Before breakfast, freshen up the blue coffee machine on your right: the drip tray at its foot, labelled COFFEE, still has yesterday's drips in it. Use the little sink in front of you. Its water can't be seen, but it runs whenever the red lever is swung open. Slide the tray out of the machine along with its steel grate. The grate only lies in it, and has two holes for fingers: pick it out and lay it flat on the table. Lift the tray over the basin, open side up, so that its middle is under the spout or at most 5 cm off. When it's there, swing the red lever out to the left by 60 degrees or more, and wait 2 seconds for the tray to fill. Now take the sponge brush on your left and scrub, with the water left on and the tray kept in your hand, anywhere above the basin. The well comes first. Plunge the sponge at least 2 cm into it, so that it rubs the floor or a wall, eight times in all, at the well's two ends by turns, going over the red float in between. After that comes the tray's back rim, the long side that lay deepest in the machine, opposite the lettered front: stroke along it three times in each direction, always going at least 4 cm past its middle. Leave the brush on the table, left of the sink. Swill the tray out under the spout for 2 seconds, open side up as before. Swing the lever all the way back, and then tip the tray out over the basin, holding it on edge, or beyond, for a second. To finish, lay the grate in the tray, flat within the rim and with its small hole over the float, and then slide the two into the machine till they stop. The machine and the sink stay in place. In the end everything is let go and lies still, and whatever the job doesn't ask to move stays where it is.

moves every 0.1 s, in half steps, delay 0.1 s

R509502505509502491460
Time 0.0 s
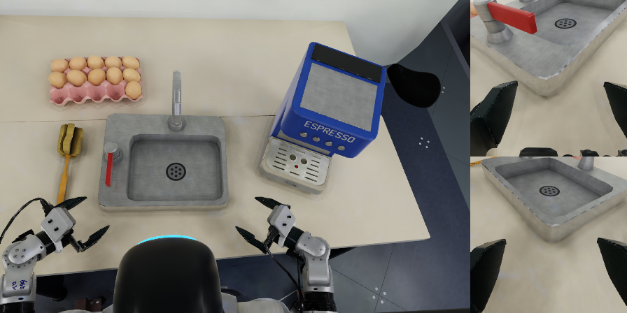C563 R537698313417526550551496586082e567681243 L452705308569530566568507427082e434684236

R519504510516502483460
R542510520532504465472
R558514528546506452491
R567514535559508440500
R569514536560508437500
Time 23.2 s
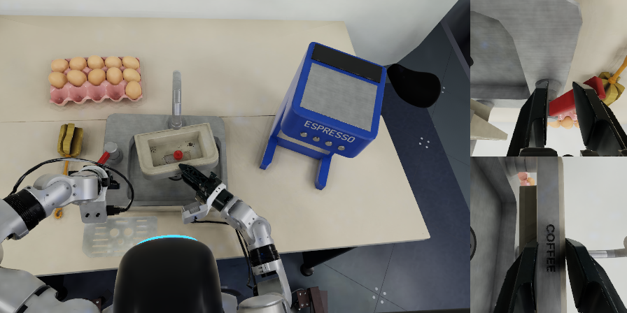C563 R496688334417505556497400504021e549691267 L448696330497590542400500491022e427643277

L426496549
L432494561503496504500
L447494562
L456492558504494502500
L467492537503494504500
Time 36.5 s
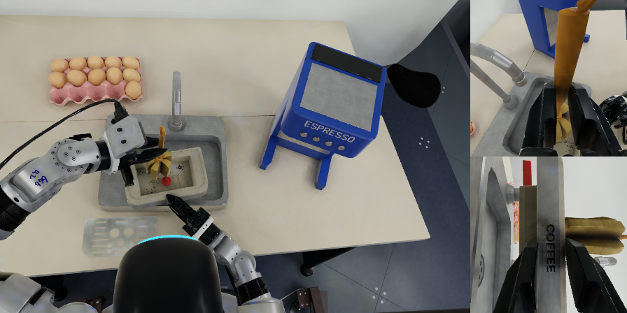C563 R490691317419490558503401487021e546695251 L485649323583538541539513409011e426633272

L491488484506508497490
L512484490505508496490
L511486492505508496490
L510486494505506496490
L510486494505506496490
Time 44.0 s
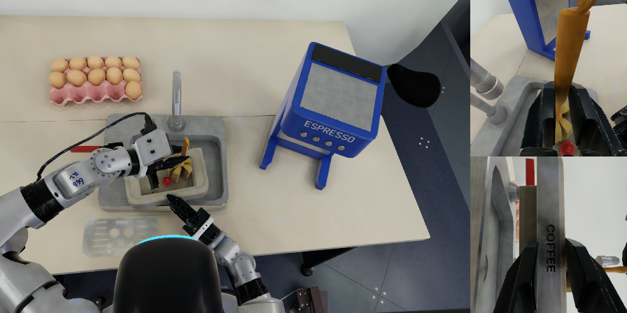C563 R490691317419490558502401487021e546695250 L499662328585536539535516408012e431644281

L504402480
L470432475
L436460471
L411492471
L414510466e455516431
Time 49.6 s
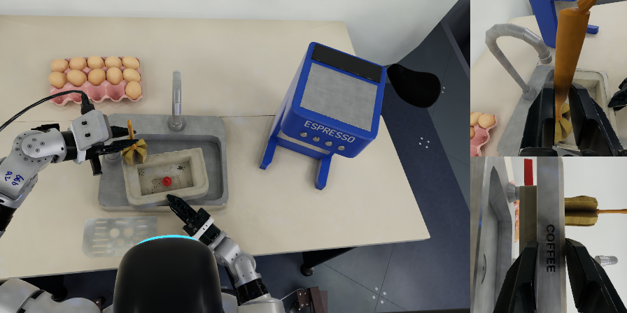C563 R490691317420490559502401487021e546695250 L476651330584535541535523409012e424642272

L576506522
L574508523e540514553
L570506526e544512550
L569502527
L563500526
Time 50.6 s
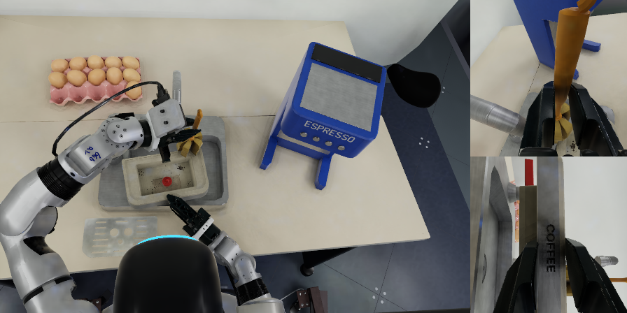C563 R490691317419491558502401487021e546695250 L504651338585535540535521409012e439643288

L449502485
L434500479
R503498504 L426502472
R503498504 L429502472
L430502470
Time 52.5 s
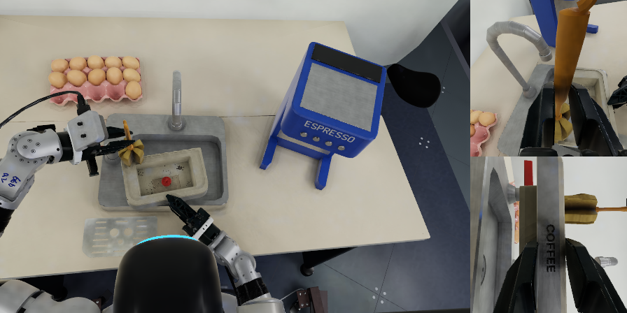C563 R490691317419491558502401487021e546695250 L474651329584535541535522409012e423643271

L552502514
R497500496 L569502518
R497500496 L577504520
R497500496 L576506524
R497500496 L573506525
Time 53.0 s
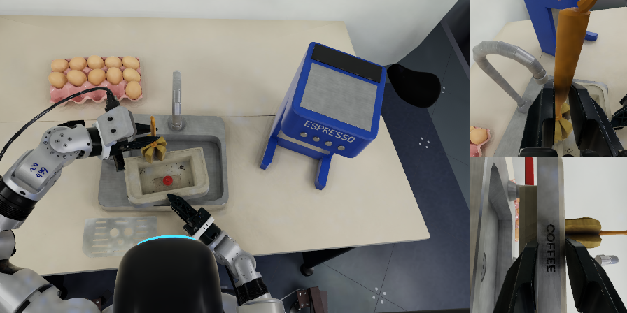C563 R491691318420491559502401487021e546695250 L487651332585534540534521409012e428643278

L573506525
L568506525
L566504526
L544504519
L525502513
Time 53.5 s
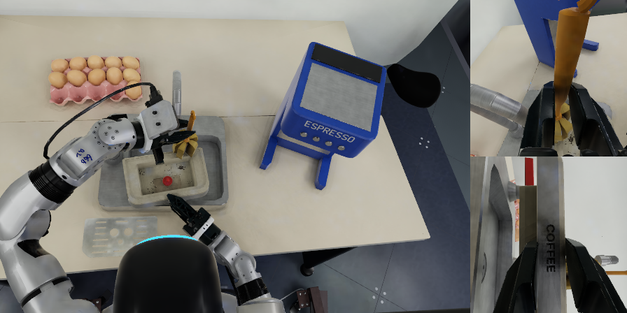C563 R491691318420491559502401487021e546695250 L503651337585535539534520408012e437643287

L494502503
L477500497
L451500486
R504500505 L436498480
R504500505 L427500475
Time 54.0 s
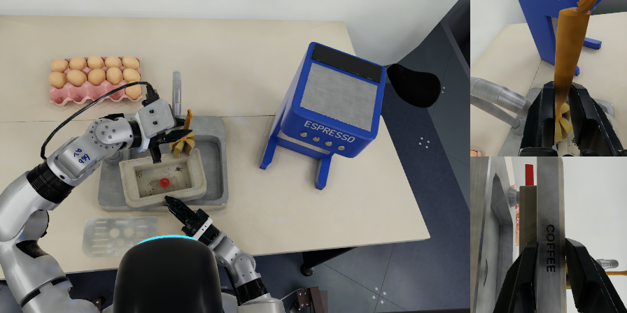C563 R489691316418491557502401488021e546695250 L498651337584535541536521409012e436643286

R504498505 L429502472
R504498505 L429502472
R503498504 L429502472e463510454
L432502475e469508456
L435498477
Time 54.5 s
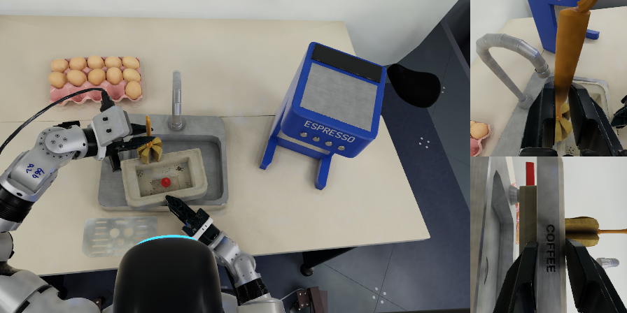C563 R490691317419491558502401488021e546695250 L482651331585534541536520409012e426644276

L454496485
L473498490
L504500502
L519500508
L546502515
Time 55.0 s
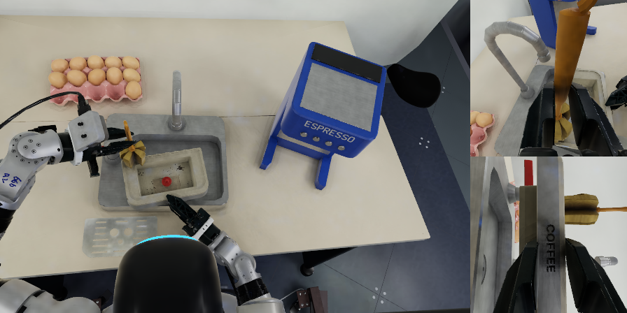C563 R491691318420490559502401487021e546695250 L475651329585534541535521409012e424644273

R496502495 L565504518
R496502495 L576504522
R496502495 L576506524
R497502496 L573506525
R498502499 L569506527
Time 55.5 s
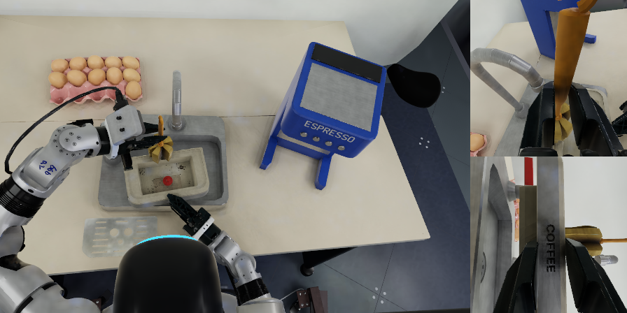C563 R491691318420491559502401487021e546695250 L490650333585534539534521408012e430645281

L566506526
L564504525
L544504519
L527502514
L508502506
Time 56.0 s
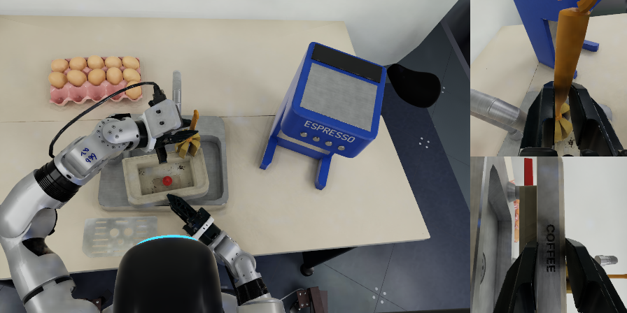C563 R491691318420491559502401487021e546695250 L503651337585535540535520408012e439645289

L504500505
hold
hold
hold
hold
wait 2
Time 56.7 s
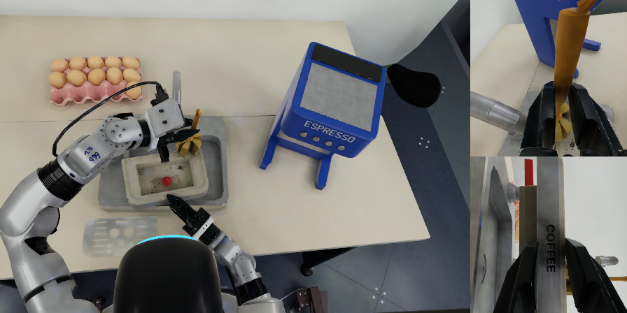C563 R490691317419491558502401487021e546695250 L504652338584536540535521409012e440644289

hold
hold
L491488482
L480478465
L458472446503506508490
L445472437506514514490
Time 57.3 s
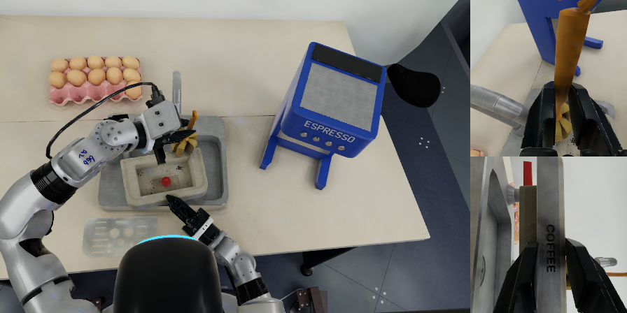C563 R490691317419490558503401487021e546695250 L500649334583537542536524410012e437643287

L427498459514528537490
L418520484522542552490
L406540511530548568490
L393550518530546572490
R501494514488500496490 L389556518532546573490
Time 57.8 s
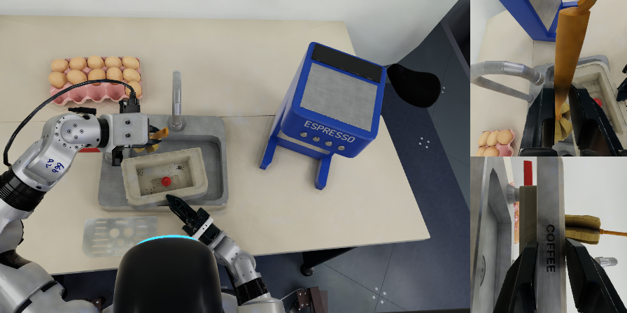C563 R490691317419490558502401487021e546695252 L481652331575561527497544410012e431639281

R500488530479498493490 L384560514532546573490
R515480558476496494490 L382570510530548572490
R529480578478496495490 L376580507530548572490
R536492578481498497490 L374592504530548572490
R536500569485500499490 L377600498528548571490
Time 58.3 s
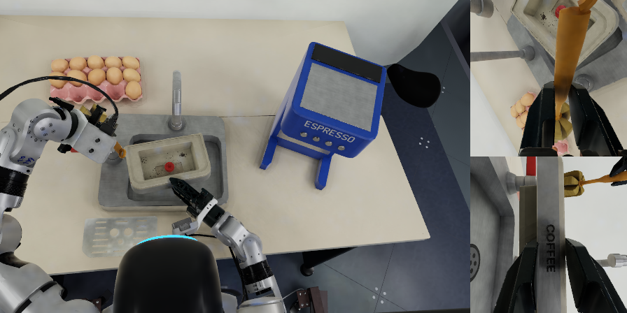C563 R493687330418503557497400500021e547693260 L455667335543587524443547433012e430642280

R524504540491500500490 L374604495528548571490
R517502520 L372604494528548571490
R508500506 L373606492526546570490
R506496505 L373602492526544570490
R504496505 L391602497523536560490
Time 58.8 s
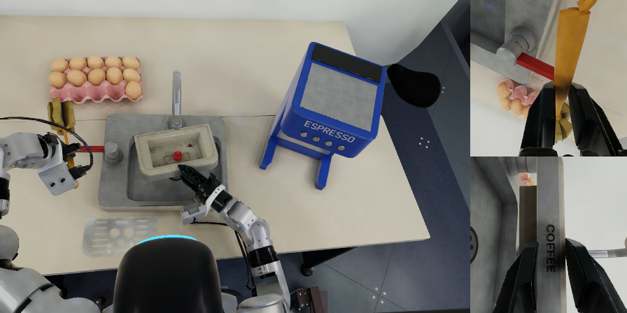C563 R495688334418505557497400505021e549691266 L429690334507593535408519466012e427648277

R504496505 L415598503521532550490
R503496504 L446598508517522532490
R501496503 L462600503511514522490
L480578503507506513490
L487556502503502506490
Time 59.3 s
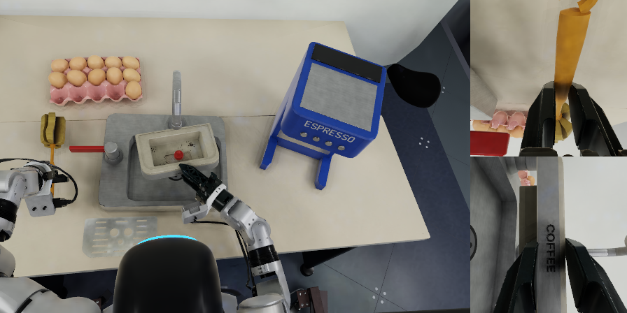C563 R496688335418505557497400505021e549691267 L419709335493590544401501484012e425655273

L487528500
L488514496
L492506494
L494506495
L494506495
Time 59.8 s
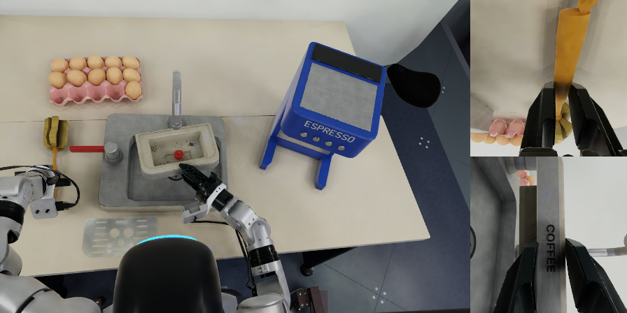C563 R496688335418505557497400504021e549691267 L418714335492589545401499485012e426658274

L492506494
L496504495
L496502495
L497500496
L497500496
hold
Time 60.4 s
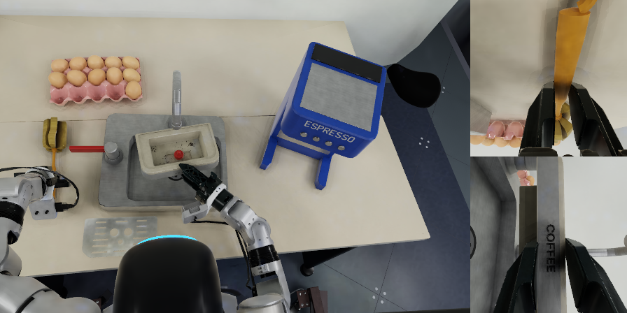C563 R496688335418505557497400504021e549691267 L417714335491589545401499484012e426658274

hold
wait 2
L502500501500500500515
L500500500500500500515
L500500500500500500512
hold
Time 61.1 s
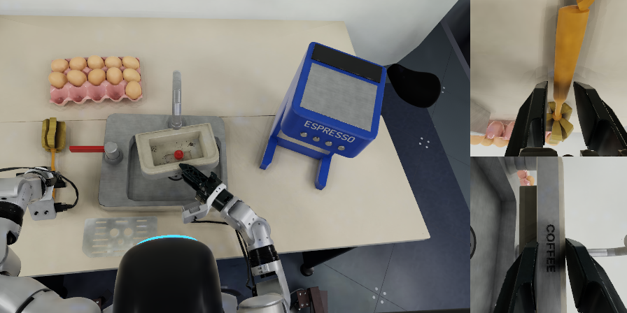C563 R496688335418505557497400505021e549691267 L417714335491589545401499484025e426658273

hold
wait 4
L502480496
L501458494
L511420510507502499500
L522394532514504499500
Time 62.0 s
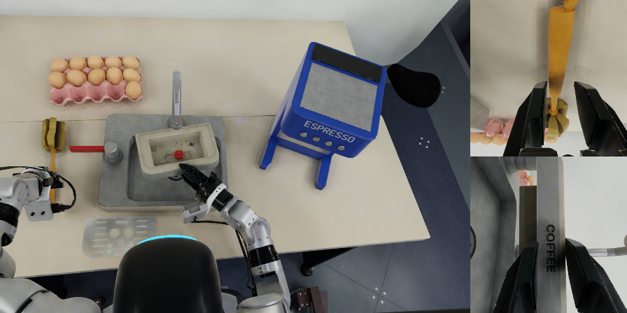C563 R496688335418505557497400505021e549691267 L416708334490589545401497483025e425655274

L533386562521508500500
L537392585527508501500
L546426597521506502500
L550460594516504504500
L550506560507500504500
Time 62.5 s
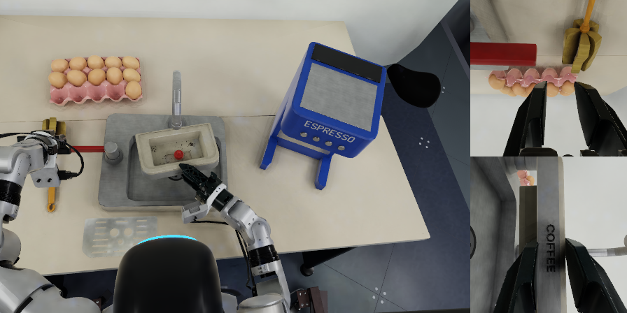C563 R496688335418505557497400505021e549691267 L428688352494580559400500490026e429650279

L534532529
L527538505
L535534498
L525514500
L515498506
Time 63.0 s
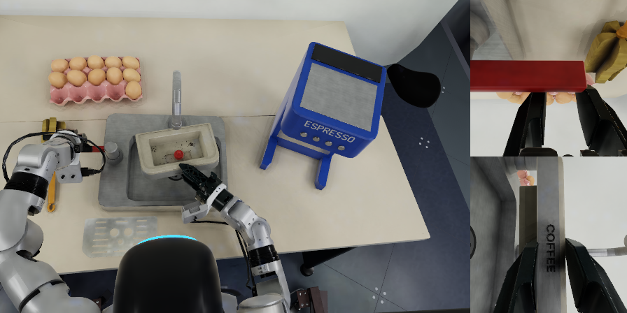C563 R496688335418505557497400505021e549691267 L432696353490580559401497488026e433653284

L510494503
L507496504
L507496504
L504496505
L504496505
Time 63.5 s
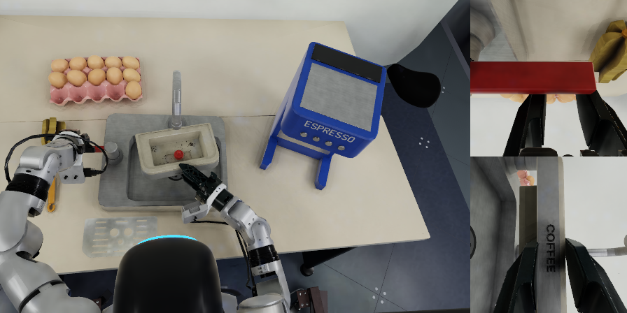C563 R496688335418505557497400505021e549691267 L433696354491579560401498488026e433654283

L503496504
L503496504
L502496501
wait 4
L500498479496502498500
L499498459494502499500
L503500434488502498500
L515506420481504497500
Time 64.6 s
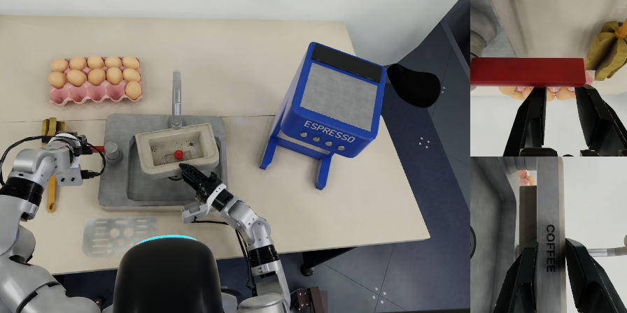C563 R496688335418505557497400505021e549691267 L432694349491579560401499487026e429653280

L531512412477504497500
L545520411472504497500
L563522420473506495500
L575522426473506495500
L578522442476506494500
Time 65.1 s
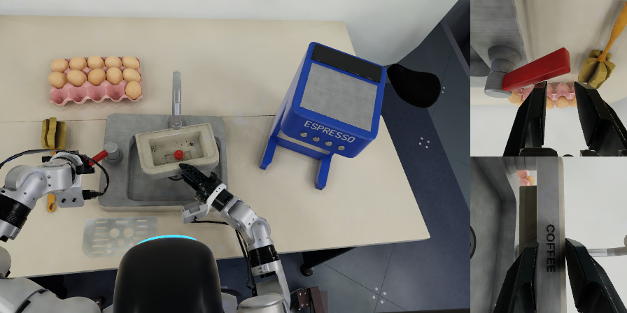C563 R496688335418505557497400505021e549691267 L437692336490585552401497486026e424652273

L576522454480506494500
L550522470487506495500
L529520479490506497500
L511516488492502498500
L510514489495502497500
